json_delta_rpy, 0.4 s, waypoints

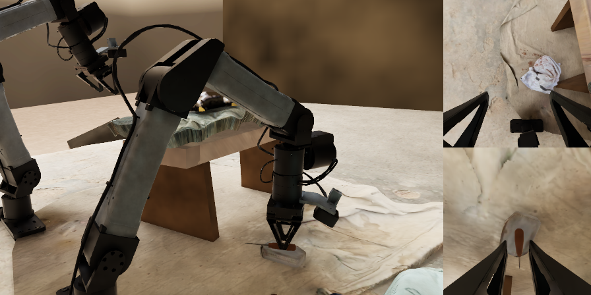R 365 -305 49, 0 1 -100, -83 -55 0, 36. L 272 279 317, 48 -1 -88, -1 -100 0, 98. Camera -189 -745 415, 64 73 -24, 75 -66 0

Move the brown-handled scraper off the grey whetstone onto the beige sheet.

{"right": {"position": {"x": -1.7, "y": -0.5, "z": -12.8}, "rotation": {"roll": -0.2, "pitch": -0.1, "yaw": 0.4}}}
